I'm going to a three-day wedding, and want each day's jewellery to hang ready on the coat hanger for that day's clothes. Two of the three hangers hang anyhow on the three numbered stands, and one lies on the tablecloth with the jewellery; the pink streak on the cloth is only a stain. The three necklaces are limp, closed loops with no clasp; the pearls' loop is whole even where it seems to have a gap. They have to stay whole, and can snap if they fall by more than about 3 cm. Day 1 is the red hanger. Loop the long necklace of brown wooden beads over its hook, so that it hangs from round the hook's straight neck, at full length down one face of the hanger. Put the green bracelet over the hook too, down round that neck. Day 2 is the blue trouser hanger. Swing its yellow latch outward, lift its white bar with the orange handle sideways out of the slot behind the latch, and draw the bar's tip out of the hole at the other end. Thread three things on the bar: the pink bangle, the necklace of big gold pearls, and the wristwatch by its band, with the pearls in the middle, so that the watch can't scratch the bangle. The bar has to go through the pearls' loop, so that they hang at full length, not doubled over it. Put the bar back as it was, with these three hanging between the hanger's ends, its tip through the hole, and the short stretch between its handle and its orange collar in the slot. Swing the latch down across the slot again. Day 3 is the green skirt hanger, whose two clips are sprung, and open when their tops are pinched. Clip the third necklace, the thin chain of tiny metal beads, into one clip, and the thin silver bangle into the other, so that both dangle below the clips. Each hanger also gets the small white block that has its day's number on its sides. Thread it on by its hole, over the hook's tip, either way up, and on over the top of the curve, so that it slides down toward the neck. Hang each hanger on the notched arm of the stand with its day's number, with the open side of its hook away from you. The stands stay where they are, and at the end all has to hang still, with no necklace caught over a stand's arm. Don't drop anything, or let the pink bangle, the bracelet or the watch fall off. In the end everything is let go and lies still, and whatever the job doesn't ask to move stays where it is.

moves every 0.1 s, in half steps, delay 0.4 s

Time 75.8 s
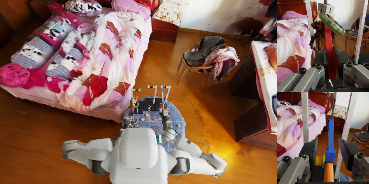C558 R547789404499512599600491502037e619770269 L481789383525513596597495475010e371770298

R504504501
hold
hold
hold
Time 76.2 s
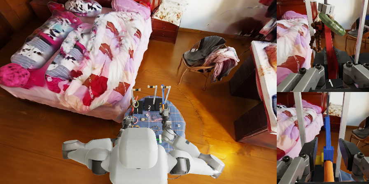C558 R549791404503512599600496497037e617773269 L481789383525513596597495475010e371770298

R503504524 L507500523
R506506546 L514500549
R507506558 L514498565
R507504560 L512496567
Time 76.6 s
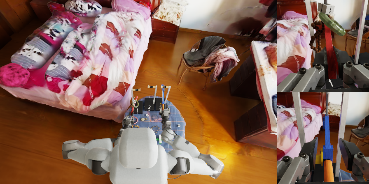C558 R549791405503512599600497497037e616775270 L481789384525513596597495475010e372770299

R505504560 L512498565
R505504558 L512496567
R505506554e475528523 L512498563
R504506548e476524519 L509496555e522516517
